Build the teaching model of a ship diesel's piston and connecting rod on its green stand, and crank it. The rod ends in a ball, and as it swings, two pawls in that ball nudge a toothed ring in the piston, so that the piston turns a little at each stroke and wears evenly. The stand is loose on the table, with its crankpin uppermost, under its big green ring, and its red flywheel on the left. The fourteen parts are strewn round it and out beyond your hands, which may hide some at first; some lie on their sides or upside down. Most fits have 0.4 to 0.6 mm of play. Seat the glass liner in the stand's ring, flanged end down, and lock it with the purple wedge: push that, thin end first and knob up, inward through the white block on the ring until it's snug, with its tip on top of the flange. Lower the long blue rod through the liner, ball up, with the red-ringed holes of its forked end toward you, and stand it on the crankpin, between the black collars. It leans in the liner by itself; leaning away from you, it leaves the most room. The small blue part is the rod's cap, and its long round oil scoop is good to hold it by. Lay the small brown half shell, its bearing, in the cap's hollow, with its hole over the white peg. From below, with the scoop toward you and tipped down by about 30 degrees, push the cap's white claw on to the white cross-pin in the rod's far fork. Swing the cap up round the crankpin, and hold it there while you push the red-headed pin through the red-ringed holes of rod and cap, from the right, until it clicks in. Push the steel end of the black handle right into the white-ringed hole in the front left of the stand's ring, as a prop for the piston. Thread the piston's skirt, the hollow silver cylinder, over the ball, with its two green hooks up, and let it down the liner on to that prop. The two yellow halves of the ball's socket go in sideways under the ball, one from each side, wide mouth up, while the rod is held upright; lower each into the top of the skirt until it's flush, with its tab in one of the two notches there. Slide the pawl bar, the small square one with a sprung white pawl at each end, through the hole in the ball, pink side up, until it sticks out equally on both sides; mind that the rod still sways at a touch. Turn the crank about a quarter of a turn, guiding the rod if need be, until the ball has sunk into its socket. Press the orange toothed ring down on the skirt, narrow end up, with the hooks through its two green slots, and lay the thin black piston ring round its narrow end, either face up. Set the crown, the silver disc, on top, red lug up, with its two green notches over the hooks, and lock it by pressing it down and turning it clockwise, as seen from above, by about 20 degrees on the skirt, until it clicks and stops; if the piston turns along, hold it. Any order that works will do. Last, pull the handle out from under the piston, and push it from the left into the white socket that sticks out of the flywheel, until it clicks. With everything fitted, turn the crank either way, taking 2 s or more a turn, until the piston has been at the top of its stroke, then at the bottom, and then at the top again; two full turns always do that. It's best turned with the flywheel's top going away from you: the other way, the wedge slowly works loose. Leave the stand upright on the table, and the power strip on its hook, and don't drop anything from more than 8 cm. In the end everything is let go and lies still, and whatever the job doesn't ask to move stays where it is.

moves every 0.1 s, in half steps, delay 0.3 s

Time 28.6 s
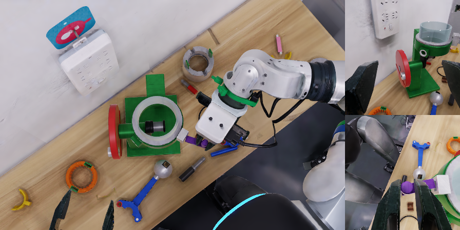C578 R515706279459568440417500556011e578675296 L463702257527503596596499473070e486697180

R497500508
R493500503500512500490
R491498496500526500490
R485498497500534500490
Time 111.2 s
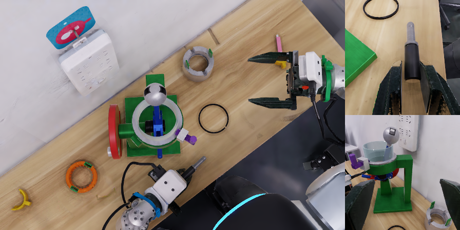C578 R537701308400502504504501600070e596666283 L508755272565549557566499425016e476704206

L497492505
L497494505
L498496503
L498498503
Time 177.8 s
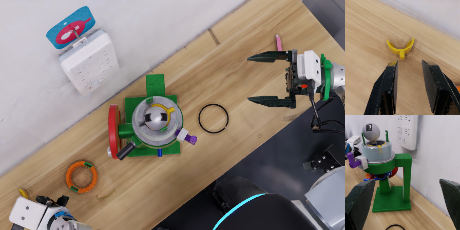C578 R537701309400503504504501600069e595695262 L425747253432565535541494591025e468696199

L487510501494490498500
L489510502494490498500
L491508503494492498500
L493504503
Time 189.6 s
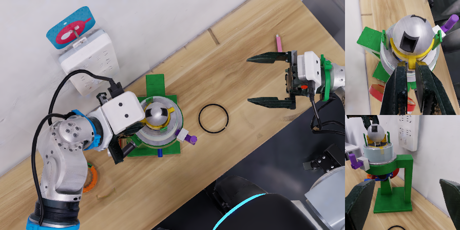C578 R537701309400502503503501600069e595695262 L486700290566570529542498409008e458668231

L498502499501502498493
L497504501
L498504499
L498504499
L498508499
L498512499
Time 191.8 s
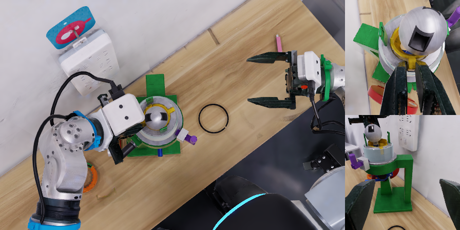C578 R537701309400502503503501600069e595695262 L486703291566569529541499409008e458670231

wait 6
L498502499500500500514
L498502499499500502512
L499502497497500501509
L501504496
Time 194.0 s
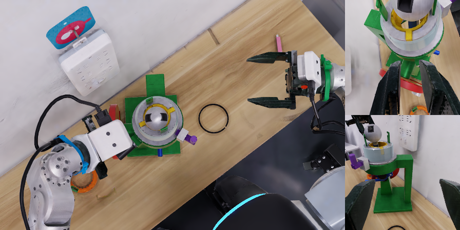C578 R537701309400502503503501600069e595695262 L477703285557569545542522412019e455670217

L485498494551506521500
L483498493550506522500
L481498492548506521500
L477502491548504521500
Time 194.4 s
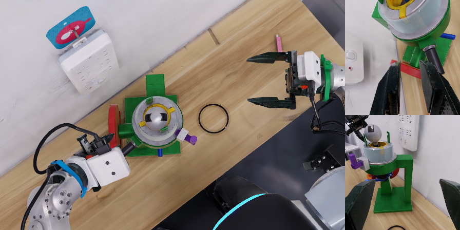C578 R537701309400502503503501600069e595695262 L473707283549562561537548421019e456672207

L478504490547504520500
L476506489547504520500
L476512486546504522500
L476520486547504520500
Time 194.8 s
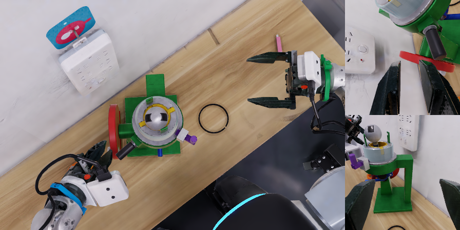C578 R537701309400502503503501600069e595695262 L469709280542550575529572436019e457673200

L477532484544502521515e517552497
L475540483542502520515
L472550481541502521508
L469552481537502521500
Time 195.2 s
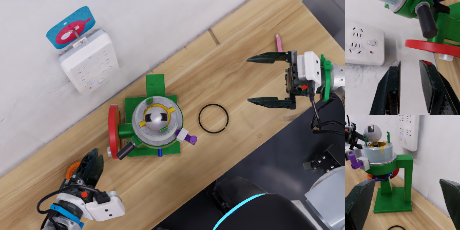C578 R537701309400502503503501600069e595695262 L464713278538533586518589458022e459678198

L481544482524502514500
L490542486519502511500
L500538493519502508500
L499538497516500509500
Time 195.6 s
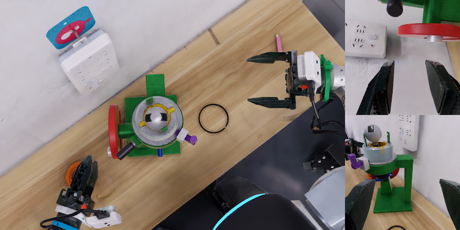C578 R537701309400502503503501600069e595695262 L460722275535515593507598481033e463689202

L497528493512500508500
L506516499505500503500
L511506505
L515498510
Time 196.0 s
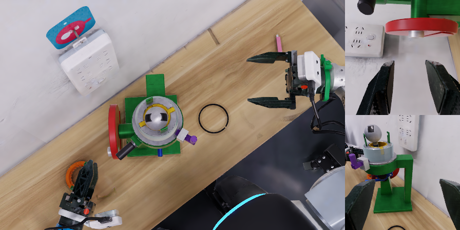C578 R537701309400502503503501600069e595695262 L460728275534506594502600493033e465694207

L515496513
L516496511
L518496513
L513494509
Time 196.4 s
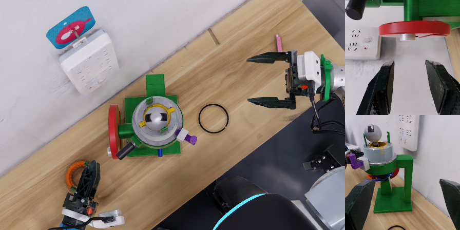C578 R537701309400502503503501600069e595695262 L461730275534507594499600493033e466695208

L507494507
L505494503
L503496502
L502494501
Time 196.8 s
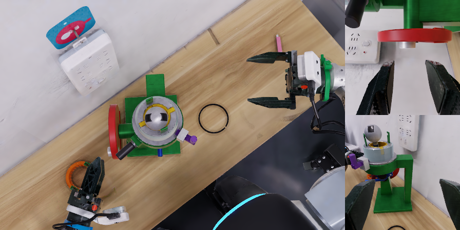C578 R537701309400502503503501600069e595695262 L463730277534507594499600493033e466696208

L502494501
L502496501
hold
hold
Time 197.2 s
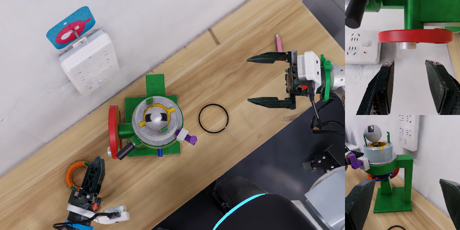C578 R537701309400502503503501600069e595695262 L463729277534506594500600493033e466696208

hold
hold
L510500510508500503500
L521500522512498504500
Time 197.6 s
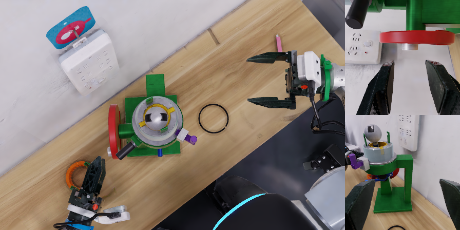C578 R537701309400502503503501600069e595695262 L463729277534505594501600494033e466696208

L522502528509498504500
L518502527505500503500
L510502517
L506502509
L504504501499500502484
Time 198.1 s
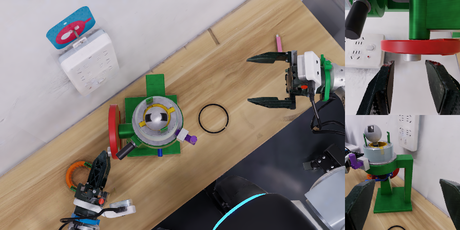C578 R537701309400502503503501600069e595695262 L466729280533501594500600499033e468698209

L504502501500500500484
L504502501500502500491
hold
hold
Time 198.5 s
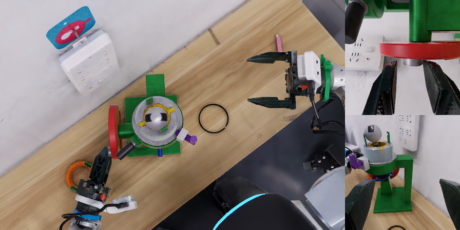C578 R537701309400502503503501600069e595695262 L467729282533500594499600500023e468698210

hold
L502494504484500499500
L503486507467500499500
L504476512457500495500
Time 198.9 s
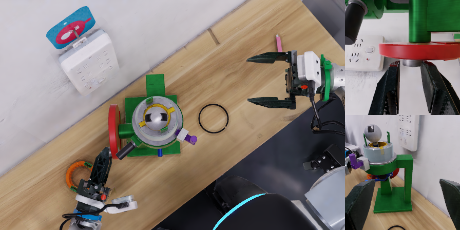C578 R537701309400502503503501600069e595695262 L467729282533500594499600500020e468698211

L503472517456500494500
L502470521459498493500
L500470524457498495500
L501466530460498494500
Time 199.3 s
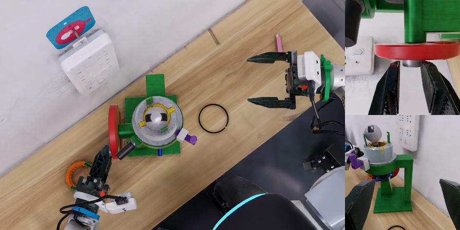C578 R537701309400502503503501600069e595695262 L467729283534520592499598479020e466694206

L500466532461498493500
L501468534461498493500
L499470536461498493500
L499474526477496494500
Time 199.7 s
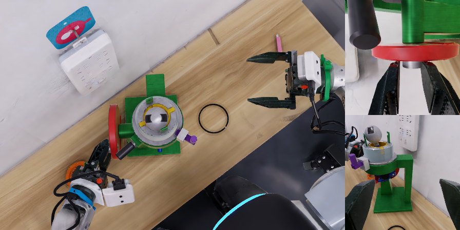C578 R537701309400502503503501600069e595695262 L467727285534547581500587450020e462690205

L499480523480496494500
L499482523480496494500
L496482527479498495500
L496484527479496495500
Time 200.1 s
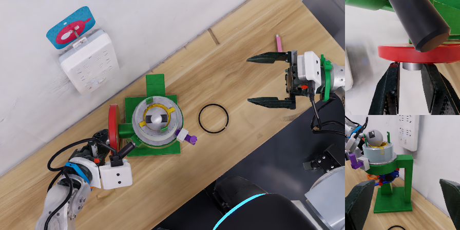C578 R537701309400502503503501600069e595695262 L467725289535564569502573431020e460687212

L496486527479496495500
L497488525479496495500
L497488522485496497500
L496488517495496497500
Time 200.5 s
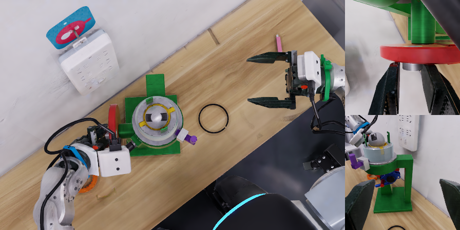C578 R537701309400502503503501600069e595695262 L467725292536574557502560420020e460686218

L498488513
L499488512504496498500
L498486511
L499486512
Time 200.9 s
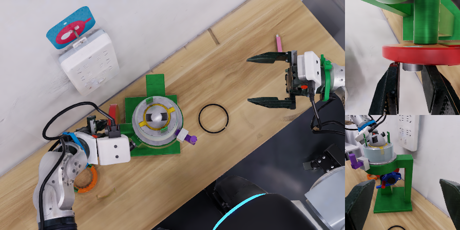C578 R537701309400502503503501600069e595695262 L467725293536579549503551414020e460684223

L499486512
L498488511
L499488509
L499488509
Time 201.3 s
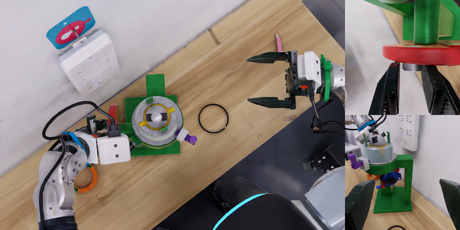C578 R537701309400502503503501600069e595695262 L466725293536579549504551414020e460684223

L499488509499500497500
L498488511494500498500
L498488511489502498500
L499488509488502499500
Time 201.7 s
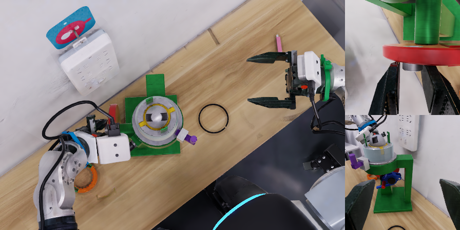C578 R537701309400502503503501600069e595695262 L466725294536580549505550414020e460684224

L500488507494502498500
L499488504
L499488504
L499488504
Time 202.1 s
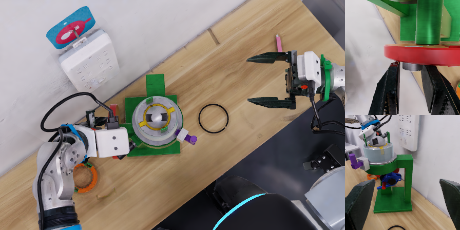C578 R537701309400502503503501600069e595695262 L466725294537582543506544410020e461683227

L499488504
L499488504
L499488504
L499492504
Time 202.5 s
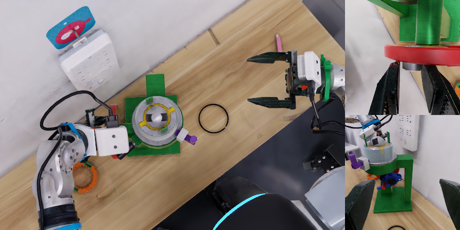C578 R537701309400502503503501600069e595695262 L466725295538583542506543410020e461683228

L498492503
R509518511495514494460 L501496503
R518534522489528488460 L502504501500500500500
R524546531486536485470 L502506501498500499514
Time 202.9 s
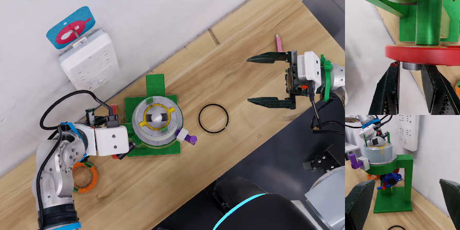C578 R537701309400502503503501600069e596694262 L467725295538583541506543410020e461683228

R525546534487538484490 L502506501498500499514
R527546535487538484500 L485496480496498499508
R528546534487538484500 L468484461493498500500
R529546532487538484500 L474482450496490488536
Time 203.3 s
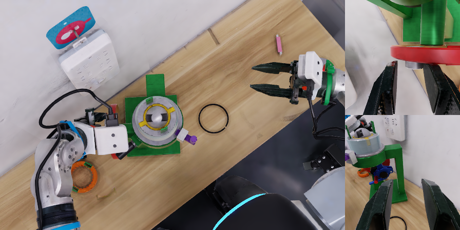C578 R540707312402509519519508598028e596694259 L467723296538582543505545411029e460682228

R529548532487538484500 L489502439493484475536
R529548532485538483500 L503514439495480465522
R528550529485538483500 L508512447498478464505
R530552528485536483500 L509512448499478463500
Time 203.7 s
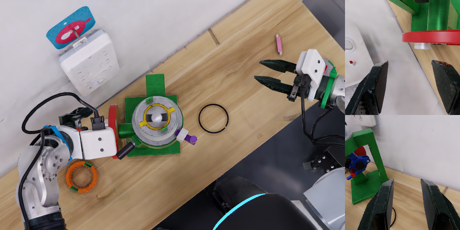C578 R544714318410520539542513590027e596695256 L462715293539578549510550414056e458680224

R530552528485536483500 L508512447499476463500
R530552528484538484500 L506512449497476462500
R528552529484538484500 L508512450497478462500
R527550528485538483500 L508510450499478463500
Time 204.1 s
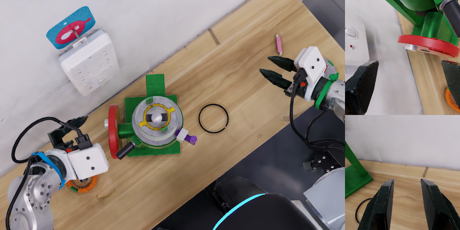C578 R549723323424533556563515576027e595696254 L462712286547565560531551420069e458681213

R530550528485536483500 L506512449499478463500
R532554527484538481500 L506512449500478461500
R532554527484538481500 L508510450500478461500
R532554527484538481500 L506510449500478461500
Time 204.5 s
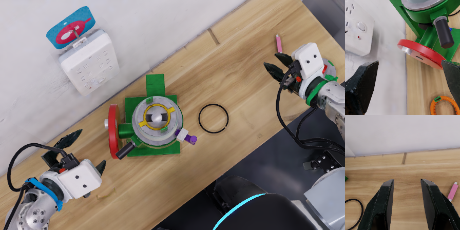C578 R553730328440543567578516560027e593698255 L462709281550552569550548428069e458681204

R533554526484538481500 L508508450500478461500
R533554526484538481500 L508508450500478461500
R535554524484538481500 L509510448500478461500
R536554522483536483500 L510508451501480464500e530502453
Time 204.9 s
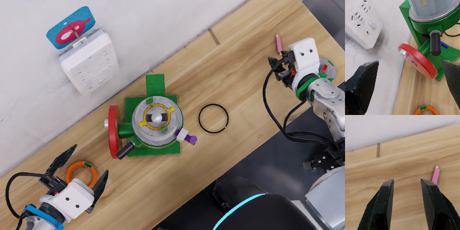C578 R559739334464555575592512536027e588702259 L462706274548534581571539441069e461680194

R534548521484532484500 L509510455499482466500e530504457
R526536515487524486500 L508514464497488473500
R515522506492512490500 L509516462495488475500
R506510502497504493500 L511522459495488472500
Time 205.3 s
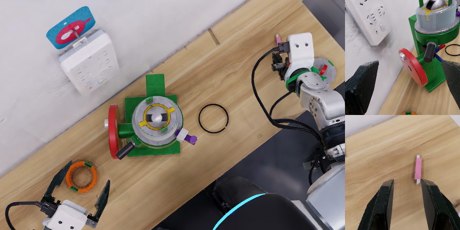C578 R563747338483564575598507516027e582705263 L462704268542520588584527454069e465679187

L511524459495488472500
R496498502 L512524469494494481500
R495498504 L513526470490496483500
R495498504 L514530469491496482500
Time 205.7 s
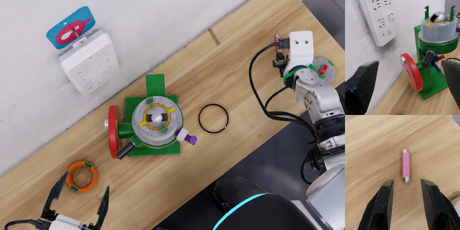C578 R567752340495569572600502505027e579706266 L462700264535508593592516465069e468679182

R495496504 L514530466490494479500
R494498501 L514528466492494480500
L516530467489496480500
L514530473490498486500
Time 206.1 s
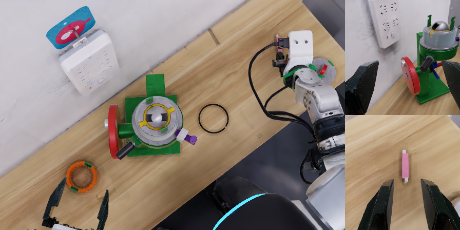C578 R567751340496569573600501505027e579706266 L462699262530502595595510470069e470679180

L515534479488502489500
L515536481486502493500
L516538480486504493500
L516540480486504493500
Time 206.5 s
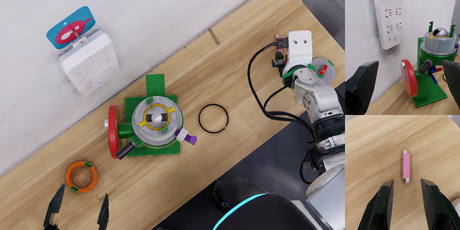C578 R566751340496568573600501506027e579706266 L462698260526498597596505474069e472678178

L513530485489504495500
L508522488491502496500
L505512493
L502506497
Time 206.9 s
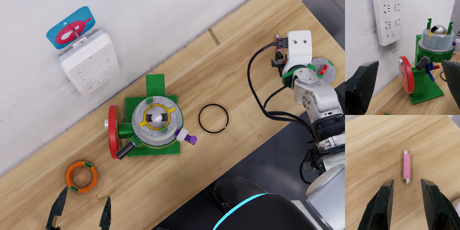C578 R566751340495568573600501506027e579706267 L463700258527500596596502473069e473678177

hold
hold
hold
hold
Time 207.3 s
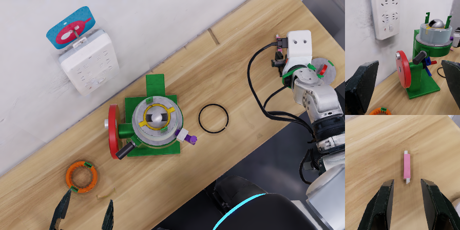C578 R566751340495568573600501506027e579706267 L463702257527502596596499473069e473678177

hold
R500518507
R500534514
R503546517
R506550512
R506540509
R505532506
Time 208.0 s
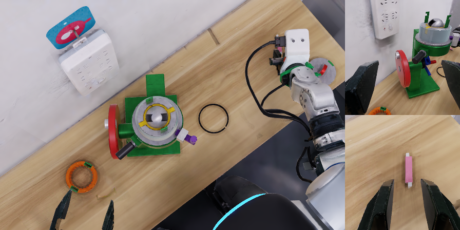C578 R565754343495568573600501506027e577706269 L463702257527503596596499473069e473678177

R506520502
R504510501
R503504499498500499473
R502502501500500500473
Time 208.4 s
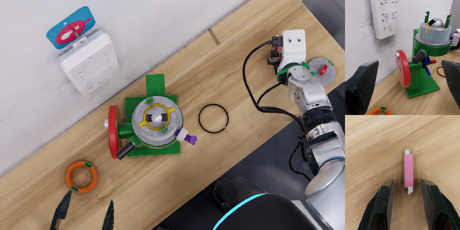C578 R566760344496568573600501505027e574706272 L463702257527503596596499473069e473678177

R503502499500500500487
R503502499500500500491
R501502498498500499491
R501502498498500499491
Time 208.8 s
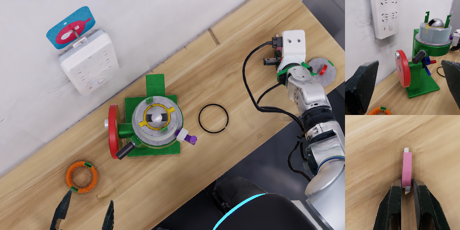C578 R566761345496568573600501505009e574705272 L463702257527503596596499473069e473678177

R501482498
R501462498
R498444499
R497434505
R495454504
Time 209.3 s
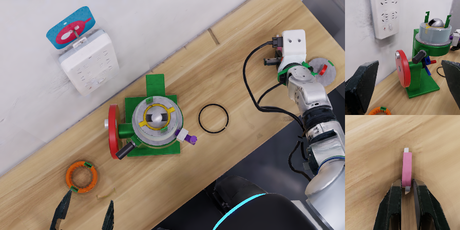C578 R566760344496569572600500506009e574705272 L463702257527503596596499473069e473678177

R498476503
R499492502
R502494501
R501494503
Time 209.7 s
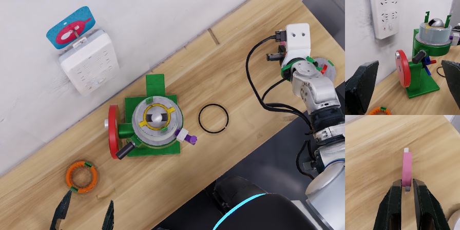C578 R566752344496569572600499506009e577705271 L463702257527503596596499473069e473678177

R501494503
R502496501
hold
hold
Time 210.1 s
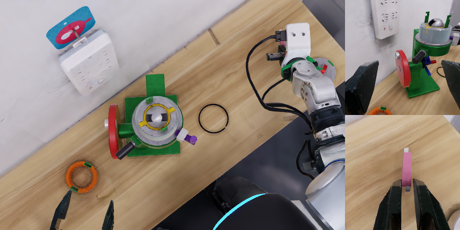C578 R566751344496569572600500506009e577705271 L463702257527503596596499473069e473678177

hold
hold
R483480483504484498491
R465462466505468496491
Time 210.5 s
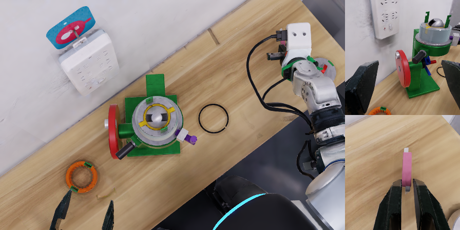C578 R566751344496569572600500506009e578705270 L463702257527503596596499473069e473678177

R446448455505456496491
R435444453504454498491
R435446450505454496491
R436446448505454496491
R440448446505454496491
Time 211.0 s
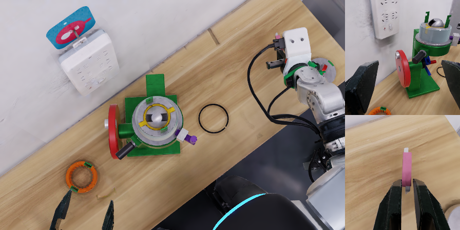C578 R562745339486567573597497522009e583704266 L463702257527503596596499473069e473678177

R442446447504454498491
R444448447504454498491
R444448447504456498492
R445450445504456498492
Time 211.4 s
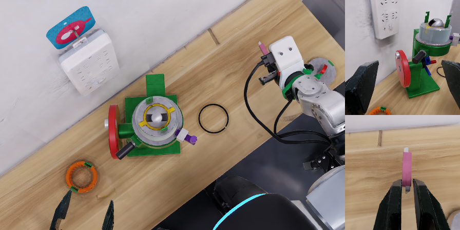C578 R553735330468565569588492548009e589700263 L463702257527503596596499473069e473678177

R448450445503456495491
R451452444503458495492
R453450445503458495492
R453450448502458497492
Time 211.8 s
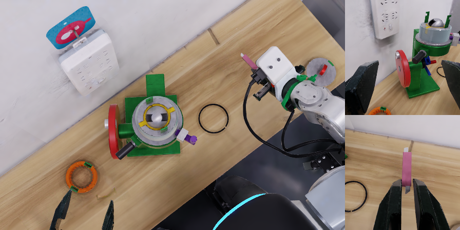C578 R543725321451564560571489570009e594695264 L463702257527503596596499473069e473678177

R452448450502458497492
R455450449502460497492
R456452448503460495492
R456452448503460495492e492458553
